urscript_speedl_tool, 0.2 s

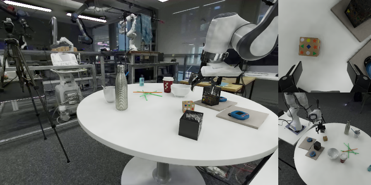R 317 172 661, 3 93 36, 100 0 -8, 87. Camera 300, 0 26 97, 100 -1 0

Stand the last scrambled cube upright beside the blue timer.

speedl(in_tool([0.003, -0.055, 0.023, -0.03, 0.18, 0.12]), a=5)
rq_move(0)
